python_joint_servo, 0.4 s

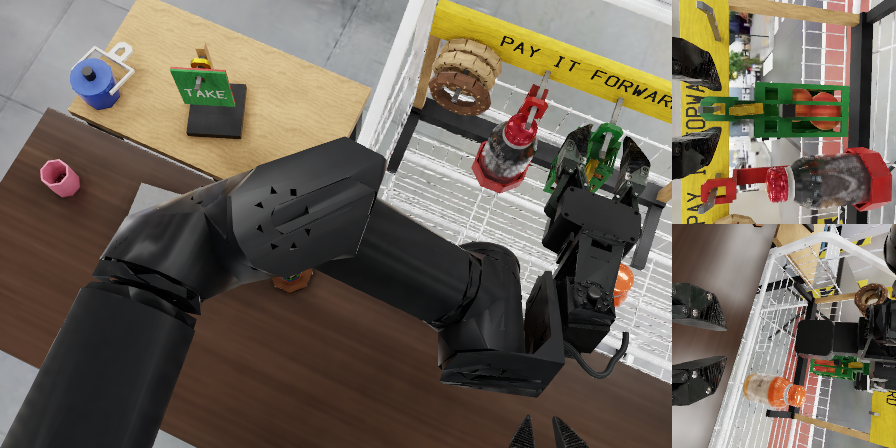R joints 5 -71 57 -147 -47 6 -53, 302 -115 140, 81 30 -50, 34 -94 0, 28. L joints 88 175 55 -89 -70 34 -75, 618 -61 227, 94 2 -34, -2 100 0, 39. Camera 190 89 985, 27 12 -96, 40 -92 0
right.servo_j([0.094, -1.232, 1.000, -2.565, -0.817, 0.107, -0.923])
right.gripper.move(0.028)
left.servo_j([1.540, 3.060, 0.955, -1.547, -1.214, 0.594, -1.301])
left.gripper.move(0.039)

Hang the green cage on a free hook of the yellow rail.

right.gripper.move(0.080)
left.servo_j([1.526, 3.002, 1.007, -1.725, -1.325, 0.578, -1.459])
